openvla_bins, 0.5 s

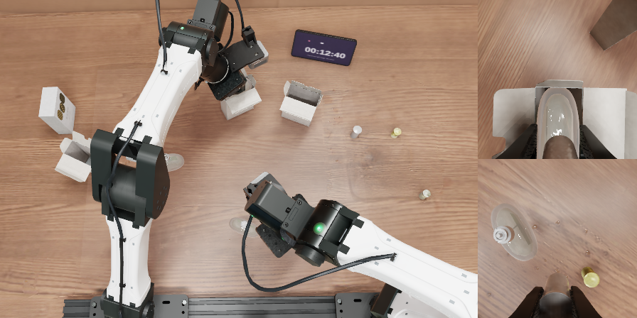R 71 122 792, -18 7 98, 78 -60 18, 18. L -4 -163 882, 41 12 90, 45 83 -32, 28. Camera 905, -1 -32 -95

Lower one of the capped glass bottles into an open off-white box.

111 133 121 128 122 117 38 128 128 128 128 128 128 63
